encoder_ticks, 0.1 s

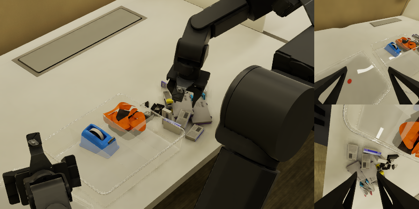R joints -76 26 102 -90 -53 41 61, 404 -76 82, 7 4 -100, 91 40 8, 47. L joints -4 -40 15 97 47 -32 -41, 422 380 147, 80 -37 -47, -42 -91 0, 99. Camera -284 756 949, 53 -56 -63, -73 -69 -1
1183,2342,3213,1023,1444,2514,2740,47,2006,1588,2222,3149,2586,1690,1580,99

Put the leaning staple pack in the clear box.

1193,2342,3215,1031,1450,2501,2735,47,2006,1588,2222,3149,2586,1690,1580,99
